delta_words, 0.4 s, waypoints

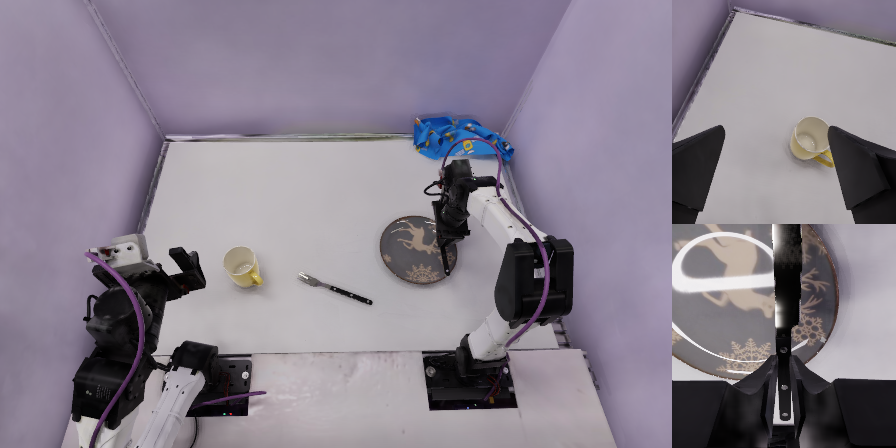R 287 853 469, 1 98 22, 100 -1 -2, 13. L -317 644 310, -14 21 97, 98 -13 17, 91. Camera 936, 1 85 52, 100 -1 0

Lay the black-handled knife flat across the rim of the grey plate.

R right 18 down 33 near 4 tipaway 1 ccw 2 close 13 L right 0
